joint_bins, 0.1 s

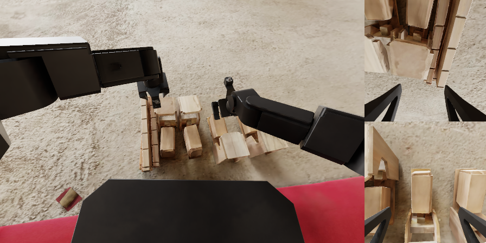R joints -41 30 76 -86 -58 -44 53, 575 -159 211, 35 1 -94, 19 -98 6, 94. L joints 64 -20 -92 73 -70 -64 41, 612 128 255, 9 2 -100, -24 97 0, 60. Torso joints 326. Base. Camera 217 23 762, 49 0 -87, 1 -100 1

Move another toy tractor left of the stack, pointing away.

128 135 127 119 131 127 123 242 127 136 129 130 130 120 125 198 128 128 128 128
